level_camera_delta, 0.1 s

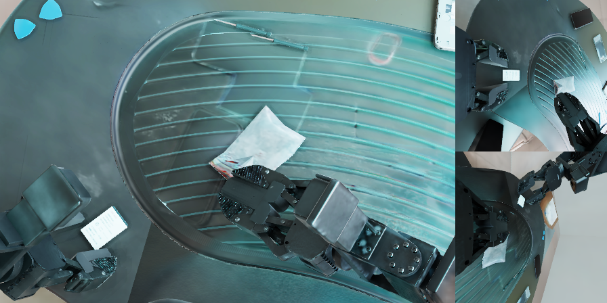R -7 789 160, -73 52 45, 52 -1 85, 0. L -187 824 109, 34 91 25, 61 -1 -79, 48. Camera 838, -2 97 26, 100 2 0

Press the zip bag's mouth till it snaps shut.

R490516506500500499500 L500485500500500500535
